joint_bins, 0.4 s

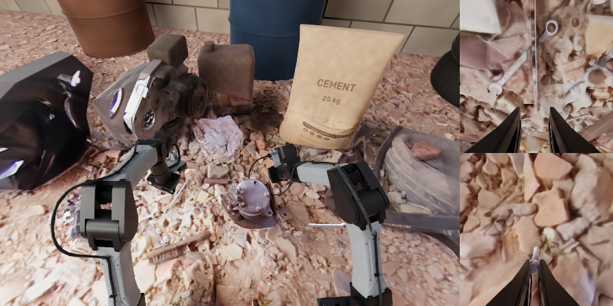R joints 16 129 80 -6 -1 0, 510 -161 27, 55 18 -82, 29 -96 -2, 10. L joints -6 121 98 -66 0 21, 406 263 106, 2 0 -100, -47 -88 -1, 30. Camera -51 41 850, 64 -2 -77, -5 -100 -2

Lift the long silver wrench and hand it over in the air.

128 127 127 129 128 129 0 128 128 128 128 128 128 78
